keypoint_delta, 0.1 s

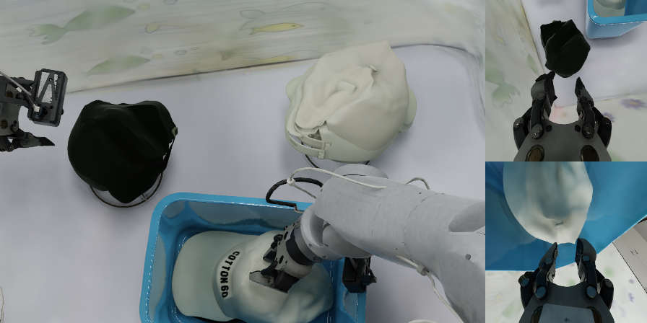R 38 1097 127, -42 88 -20, -20 -30 -93, 35. L -280 976 320, 53 85 4, -12 12 -99, 36. Camera 1269, 0 96 26, 100 0 0

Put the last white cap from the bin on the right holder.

R499503500499498491502504508 L500500500500501495501500504
